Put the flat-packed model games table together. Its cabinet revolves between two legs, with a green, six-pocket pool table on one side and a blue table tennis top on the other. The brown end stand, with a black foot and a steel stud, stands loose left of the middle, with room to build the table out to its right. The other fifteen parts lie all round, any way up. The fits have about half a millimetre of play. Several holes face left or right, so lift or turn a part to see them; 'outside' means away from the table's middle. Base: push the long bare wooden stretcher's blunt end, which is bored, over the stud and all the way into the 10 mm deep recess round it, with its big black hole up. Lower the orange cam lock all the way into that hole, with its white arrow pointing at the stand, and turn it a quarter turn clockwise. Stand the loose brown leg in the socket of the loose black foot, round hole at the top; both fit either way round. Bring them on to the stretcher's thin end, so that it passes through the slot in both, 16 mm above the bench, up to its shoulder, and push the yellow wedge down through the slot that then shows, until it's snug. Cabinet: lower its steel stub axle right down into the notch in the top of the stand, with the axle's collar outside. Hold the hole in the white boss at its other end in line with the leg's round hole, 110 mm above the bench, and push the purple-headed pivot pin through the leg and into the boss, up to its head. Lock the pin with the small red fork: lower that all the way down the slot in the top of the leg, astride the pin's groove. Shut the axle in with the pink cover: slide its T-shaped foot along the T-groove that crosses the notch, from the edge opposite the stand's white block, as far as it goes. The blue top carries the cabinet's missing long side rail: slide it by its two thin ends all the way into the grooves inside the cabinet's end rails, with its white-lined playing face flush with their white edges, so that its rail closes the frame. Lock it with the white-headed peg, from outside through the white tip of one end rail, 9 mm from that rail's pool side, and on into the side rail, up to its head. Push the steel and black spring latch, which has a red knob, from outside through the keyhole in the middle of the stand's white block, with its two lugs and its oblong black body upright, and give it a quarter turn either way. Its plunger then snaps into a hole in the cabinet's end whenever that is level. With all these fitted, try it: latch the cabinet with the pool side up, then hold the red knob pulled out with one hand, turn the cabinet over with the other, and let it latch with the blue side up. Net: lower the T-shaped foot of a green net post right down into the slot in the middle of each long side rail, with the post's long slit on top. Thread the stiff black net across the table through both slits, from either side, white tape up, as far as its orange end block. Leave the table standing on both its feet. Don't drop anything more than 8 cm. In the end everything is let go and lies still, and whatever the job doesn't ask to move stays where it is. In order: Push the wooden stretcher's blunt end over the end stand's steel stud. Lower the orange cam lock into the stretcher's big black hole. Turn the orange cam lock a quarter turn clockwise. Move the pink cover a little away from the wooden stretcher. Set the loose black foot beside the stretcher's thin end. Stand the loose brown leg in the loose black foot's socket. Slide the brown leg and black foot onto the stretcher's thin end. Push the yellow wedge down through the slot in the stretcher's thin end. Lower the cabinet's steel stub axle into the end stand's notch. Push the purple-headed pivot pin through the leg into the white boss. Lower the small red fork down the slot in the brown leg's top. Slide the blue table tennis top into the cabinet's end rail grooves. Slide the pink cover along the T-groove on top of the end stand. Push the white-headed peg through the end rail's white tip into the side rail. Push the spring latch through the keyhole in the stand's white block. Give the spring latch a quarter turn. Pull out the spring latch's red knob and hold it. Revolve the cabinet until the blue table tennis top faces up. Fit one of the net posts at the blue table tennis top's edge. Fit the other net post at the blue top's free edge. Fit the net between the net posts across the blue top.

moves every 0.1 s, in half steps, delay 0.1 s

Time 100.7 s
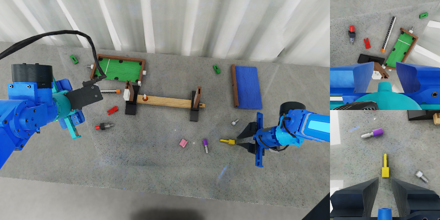C568 R561680295451587509518500598022 L438633312502586551467452581038

L500490504
L500490504
L500490504
L500492504
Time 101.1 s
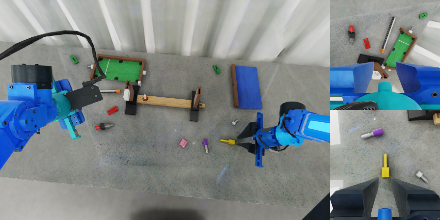C568 R561680295451587509518500598022 L438633312502585552466451581038

L502496502
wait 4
R494508502
R490516504502498500500
R488520505
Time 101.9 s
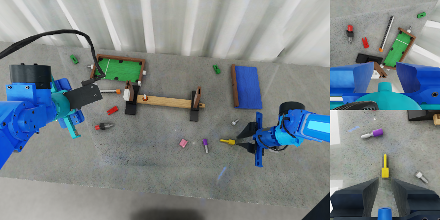C568 R561681295451587510517499598022 L438632312502585553466451580038

R490522500
R490520500
R492518500
R492516500
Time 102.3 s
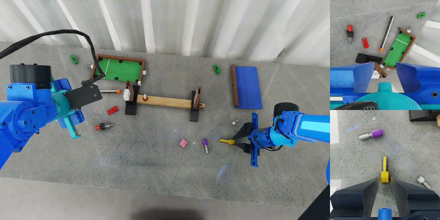C568 R559684296451587510516498599022 L438632312502585553466451580038

R494516500
R494516500
R496512498
R498508498
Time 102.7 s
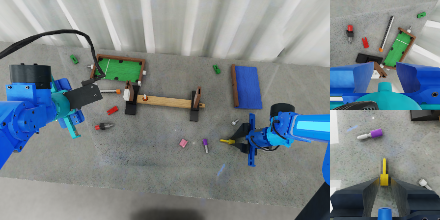C568 R557686296451587510516498599022 L438632312502585553466451580038

R500504498
R500504498
R500504498
R500504498
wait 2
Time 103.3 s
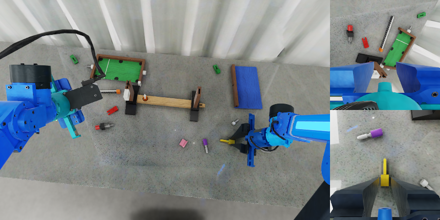C568 R557687296451587510517499599022 L438632312502585553466451580038

R500500500500502500484
R500500500500502500484
R500500500500500500493
R500500500500500500494
